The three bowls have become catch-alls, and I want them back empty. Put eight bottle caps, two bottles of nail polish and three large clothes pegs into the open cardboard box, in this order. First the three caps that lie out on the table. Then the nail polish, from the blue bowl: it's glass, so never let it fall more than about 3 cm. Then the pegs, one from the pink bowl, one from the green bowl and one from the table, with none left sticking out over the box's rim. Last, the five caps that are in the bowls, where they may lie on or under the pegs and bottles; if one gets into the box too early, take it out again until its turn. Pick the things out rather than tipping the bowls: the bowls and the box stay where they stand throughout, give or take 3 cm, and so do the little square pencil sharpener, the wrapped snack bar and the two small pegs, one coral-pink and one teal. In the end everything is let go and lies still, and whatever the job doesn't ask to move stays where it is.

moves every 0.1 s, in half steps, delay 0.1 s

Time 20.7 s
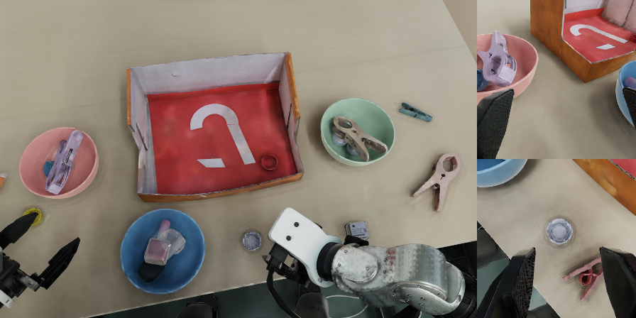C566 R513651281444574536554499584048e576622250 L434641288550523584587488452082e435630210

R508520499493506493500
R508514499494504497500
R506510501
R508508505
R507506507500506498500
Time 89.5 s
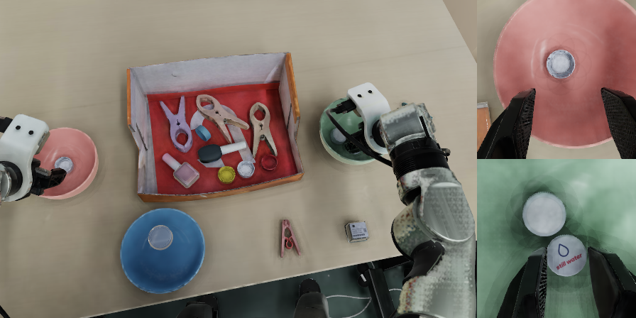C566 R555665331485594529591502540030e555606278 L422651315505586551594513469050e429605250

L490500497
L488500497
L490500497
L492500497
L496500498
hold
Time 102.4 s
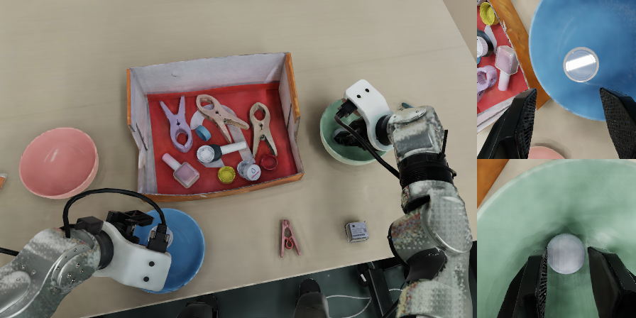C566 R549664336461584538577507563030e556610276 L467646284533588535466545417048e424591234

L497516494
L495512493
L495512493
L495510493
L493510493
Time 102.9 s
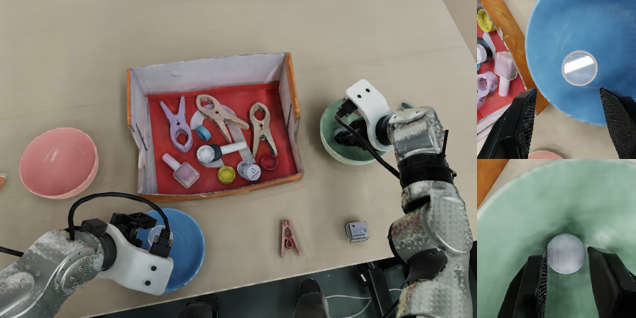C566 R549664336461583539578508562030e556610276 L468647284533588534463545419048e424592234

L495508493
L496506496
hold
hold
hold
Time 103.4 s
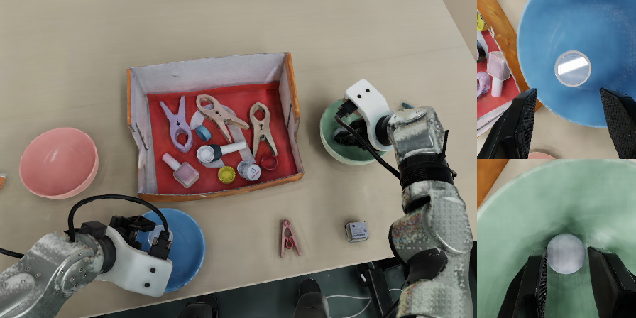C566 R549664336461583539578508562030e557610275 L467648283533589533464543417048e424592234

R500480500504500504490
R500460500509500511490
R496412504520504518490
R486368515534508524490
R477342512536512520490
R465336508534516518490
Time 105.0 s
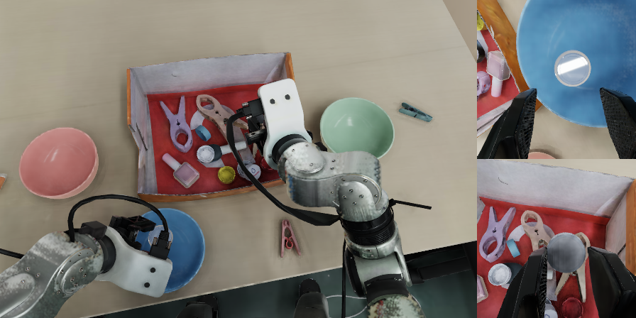C566 R506633330473552581595502531030e546628270 L467648283532589533464544417048e424592234

R477580586516528500490
R486584581508522499490
R497572572498518498490
R498558562494514497490
R499544548496508498490
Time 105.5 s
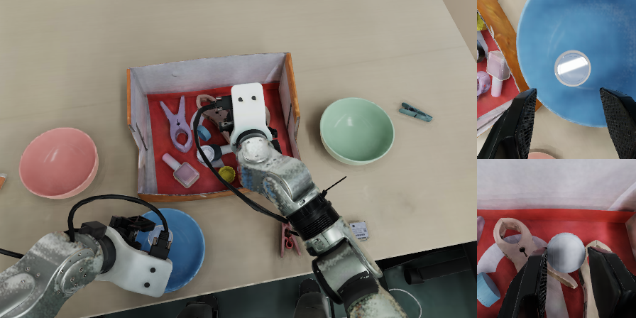C566 R501653345488551585599501513030e536629270 L467648283532589533464544417048e424592234

R500536540
R501518530
R498502524506500499490
R496492516
R497492508
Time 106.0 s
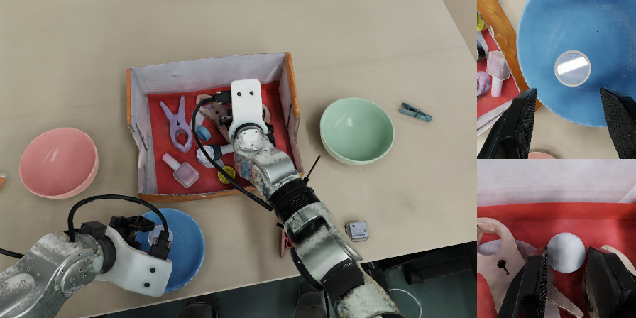C566 R502660351491553584600501510030e529623274 L467648283532589533464544417048e424592234

R497490506504500498514
R496490504504498498512
R496490504504498498510
R498492504
R498492504
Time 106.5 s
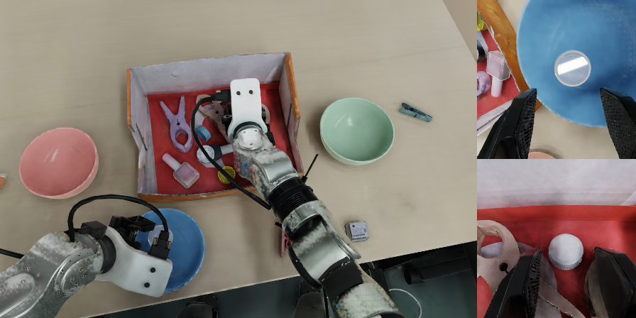C566 R501660351491553584599501510040e528622274 L467648283532589533464544417048e424592234

R498492504
R498492504
R498492504
R498494502
R498494502
R498494502
hold
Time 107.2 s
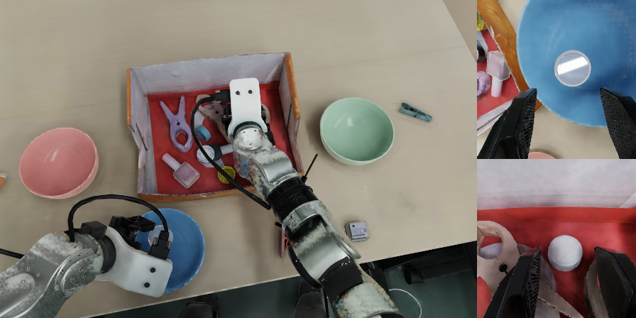C566 R501660351491553585599500511040e528622274 L467648283532589533464544417048e424592234

hold
hold
hold
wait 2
R500496496502500500500 L503518506495504514500
R501492490504500500500 L505534513489508527500
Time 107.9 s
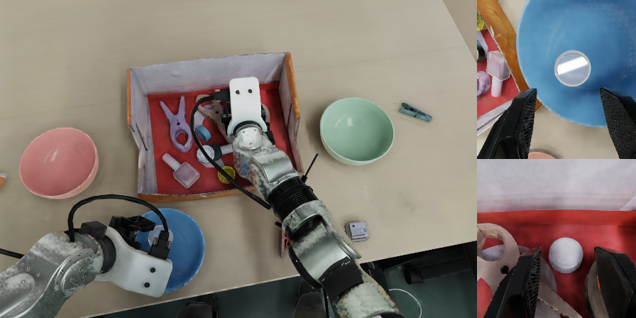C566 R501659352491552585599500511040e529623274 L467648283532589532464543417048e424593236

R500482482508500501500 L502548516486510539500
R498474478512500501500 L494552517485508545500
R495462469514498503500 L492550517491504531500
R496454463514496503500 L492546517498500516500
R497446455514496505500 L491534513501498506500
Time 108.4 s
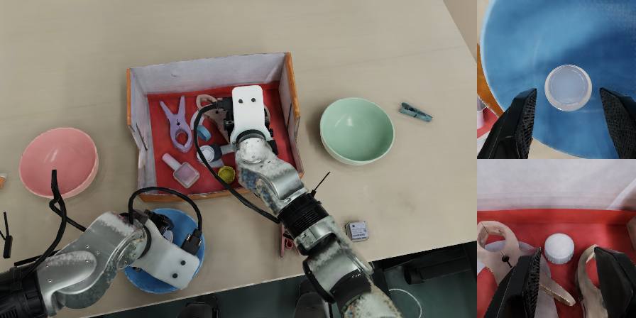C566 R503655347492545589599498510040e535629269 L469659285513597521449525418048e428600250

R495442451516494506500 L501526510
R506432426514492505500 L501512508
R520420404512490505500 L501504506
R546430386508488505500 L502498504502500500460
R564444384504486504500 L504498502502500500460
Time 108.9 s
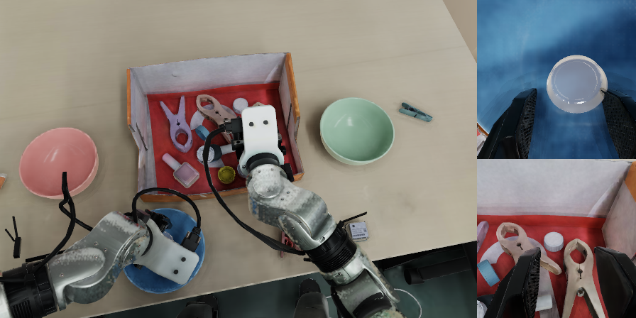C566 R507643333488536593599498513040e546636261 L468664287511597521450524417044e429603251

R588468390502486504500 L504496502502500500462
R593478397504486504500 L504496502502502498462
R608486423500486504500e602476388 L504498500500502498462
R616484446497488506500 L504498502
R616482484492492503500
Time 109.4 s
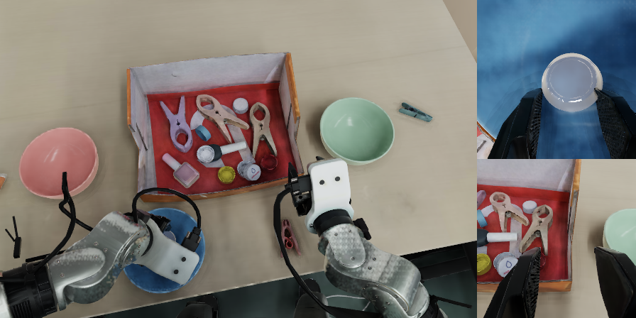C566 R528639311480537591597498522040e566636242 L468664287511597522449524417039e429603251

R608484505488494501500
R587488519486498503500
R577500514482502500500
R555504510484502500500
R542504504486504501500
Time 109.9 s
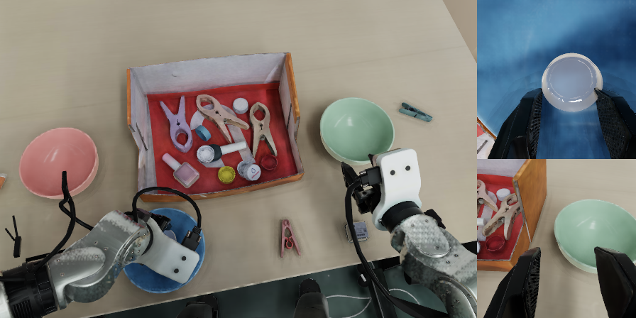C566 R546637311475544586596498528040e577626235 L468663287511597522449525417039e429603251

R524504502492504503500
R516502500496504502500
R514502499
R514502499
R514502499
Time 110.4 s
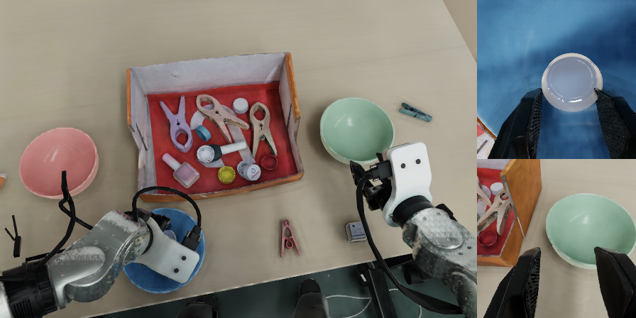C566 R548637312475548584596500529040e579623235 L468663287511597522449524417039e429603251

R514502499
R512502499
R508500499
R502500500
R500502500
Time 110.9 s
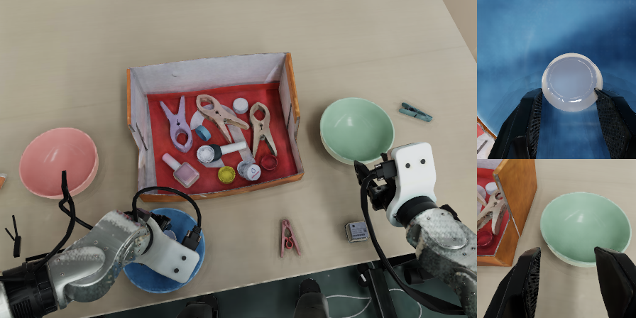C566 R550637312477548585596500527040e579623235 L468663287511597522449524417039e429603251

hold
hold
hold
L500474500500496498490
L500446500501492494490
L504432502500482484490
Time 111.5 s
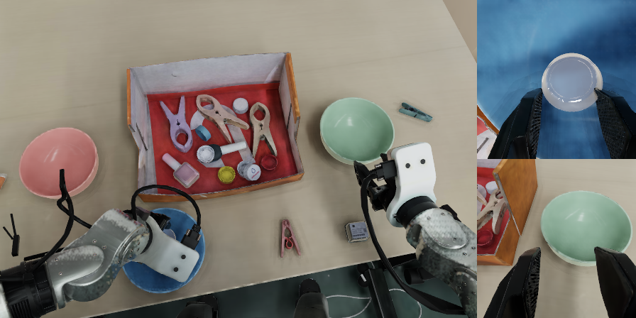C566 R550637312476548584596500527040e579623235 L468659288512597523451525416039e429601250

L508436505499472474490
L509450507498474476490
L509460509500478480490
L507478507501488490490
L502490504501494494490
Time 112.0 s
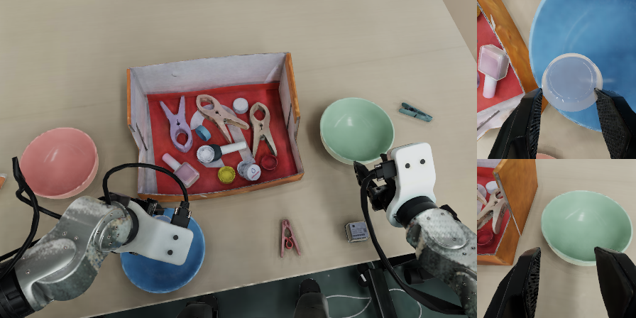C566 R550637312476548584596500527040e579623235 L469649289522594525470530410039e427597247

hold
hold
hold
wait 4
L504486504
L509474511
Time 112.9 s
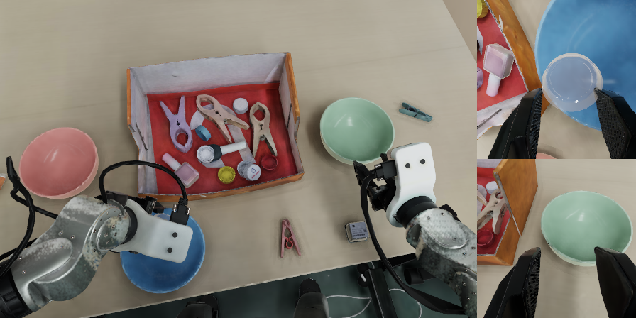C566 R550637312476548584596500527040e579623235 L470648289523594525470531410039e428597248

L530472537496494500490
L548480559492488499490
L564492583486474497490
L561500595480462496490
L559514594478458496490
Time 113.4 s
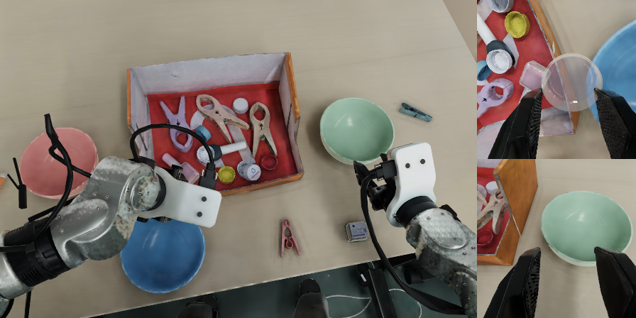C566 R550637312476548584596500527040e579623235 L481644300524595522476528407039e437598260

L553522590478460498490
L537538570484466498490
L526548557488472499490
L512550537494480499490
L509550525498490502490
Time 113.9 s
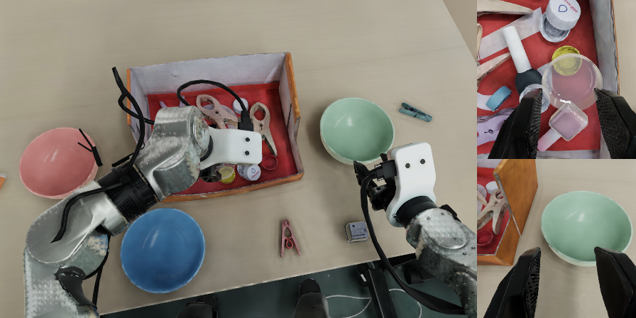C566 R550637312476548584596500527040e579623235 L493652315523596513499514401039e456603273

L500536516
L503524510
L497510508
L497502506
L497498506504502504514
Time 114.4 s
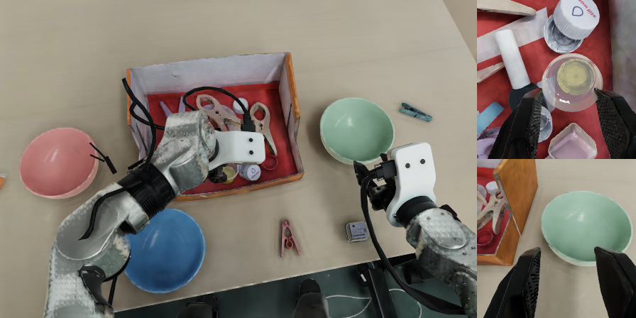C566 R550637312476548584596500527040e579623235 L495659317523596513503512401039e461607273

L497498506504502504512
L500496504504502504510
L500496504
L500496504
L500496504
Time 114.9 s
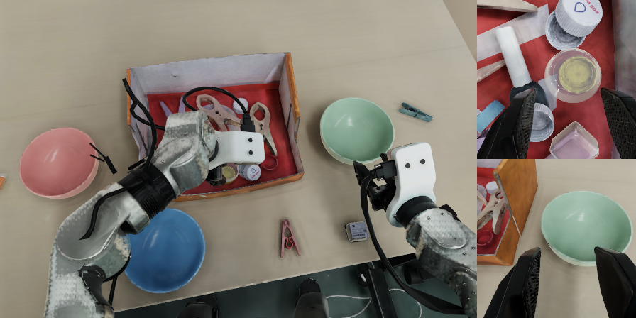C566 R550637312476548584596500527040e579623235 L494659317522597513503513401049e461607273

hold
hold
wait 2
L496476496
L491450493
L481424486505482488500
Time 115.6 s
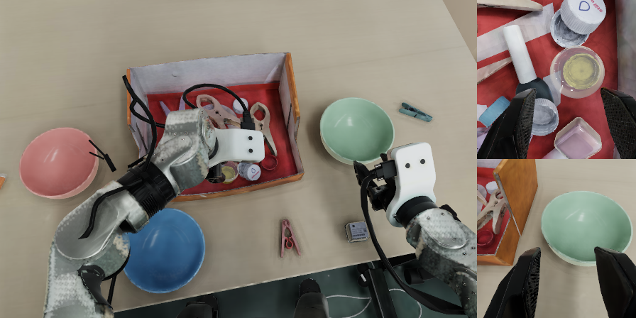C566 R550637312476548584596500527040e579623235 L493657318520597515503515401049e460605273

L476412479513464475500
L461420472518450466500
L453434465520446462500
L441456466522444460500
L437464471526444460500
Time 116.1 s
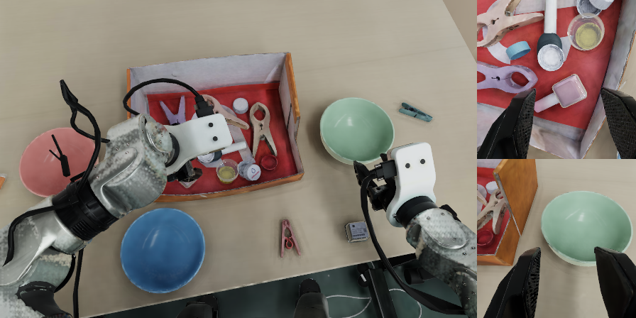C566 R550637312476548584596500527040e579623235 L482642314528590534536522410049e445604267

L434470475530442461500
L430470481532440461500
L423472482534438461500
L417472483534438463500
L418476478532442463500
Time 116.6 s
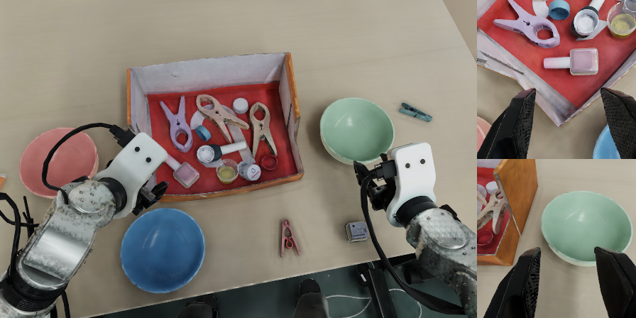C566 R550637312476548584596500527040e579623235 L467641308529572563578520441049e436622252

L418478478530442463500
L416480477529446469500
L416480477527450473500
L426486478520462482500e497518429
L438488482516470486500e492504437
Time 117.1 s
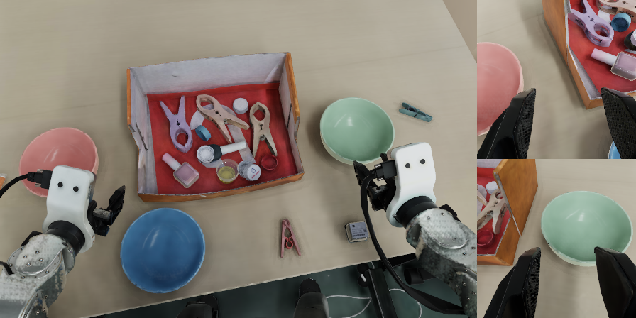C566 R550637312476548584596500527040e579623235 L449639304514553584598505481049e438635235

L463492486511484489500
L477494490507490491500
L491498493502496496500
L499504494
L503508494e493494485
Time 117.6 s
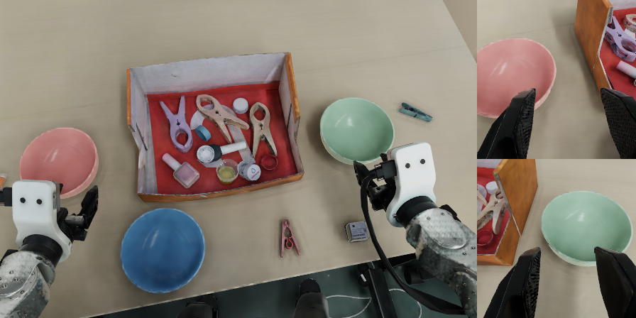C566 R550637312476548584596500527040e579623235 L441636302506546589600500493049e437635228

L503508494e493494485
L505508492
L507510493
L505506494
L504502496
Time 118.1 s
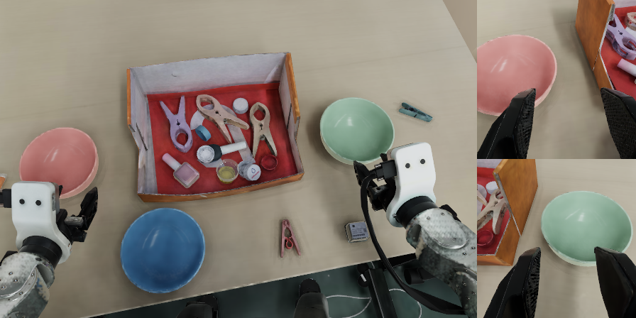C566 R550637312476548584596500527040e579623235 L441637301506547588600499494049e436635227

hold
hold
hold
hold
hold
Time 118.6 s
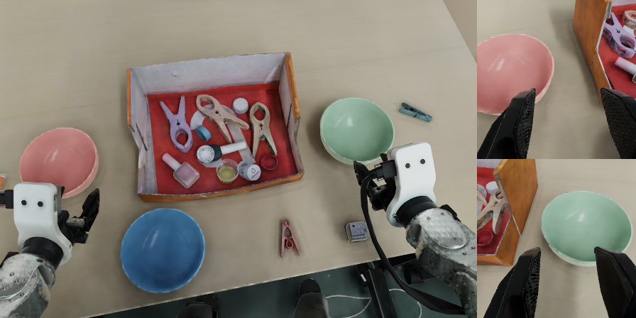C566 R550637312476548584596500527040e579623235 L441637301507547588600499493049e436635227

hold
hold
hold
hold
hold
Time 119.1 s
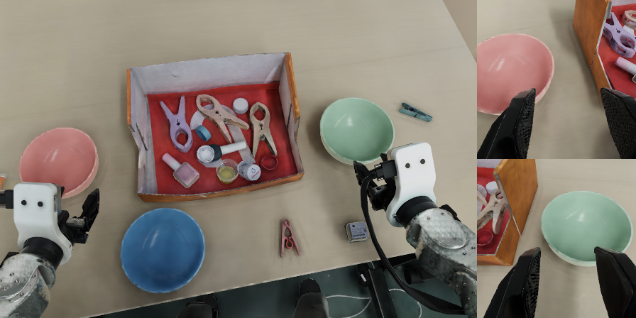C566 R550637312476548584596500527040e579623235 L441637301507547588600499493049e436635227

hold
hold
hold
hold
hold
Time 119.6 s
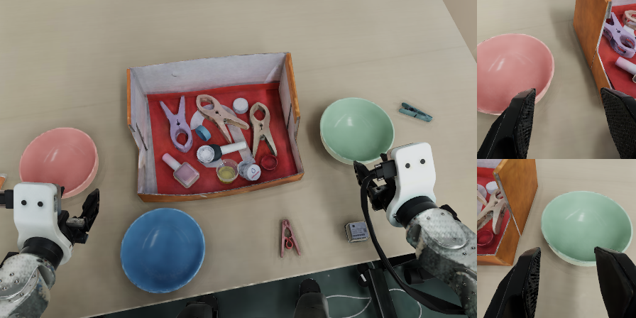C566 R550637312476548584596500527040e579623235 L441637301507547588600500493049e436634227

done
